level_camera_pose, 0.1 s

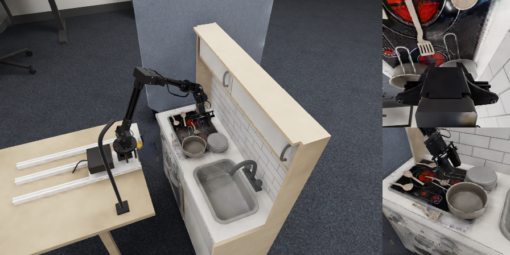R 60 815 830, 20 82 -53, 96 -5 28, 36. Camera 864, 0 71 71, 100 0 0
R515704457520582447596495528036

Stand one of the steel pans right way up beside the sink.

R516704459525581447593496537035
